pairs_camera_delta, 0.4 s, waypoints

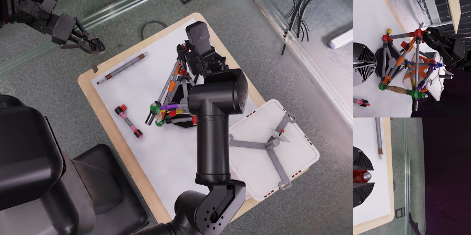R 25 -224 926, -37 -49 79, 87 -48 11, 19. L -237 -214 915, 84 39 36, -33 92 -23, 0. Camera 1102, 0 -25 -97

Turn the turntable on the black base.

R: position x=-42 y=+27 z=-5 rotation rx=-0.2 ry=-3.5 rz=-13.1 grip=-1 | L: position x=+0 y=+0 z=+0 rotation rx=+0.0 ry=+0.1 rz=+0.0
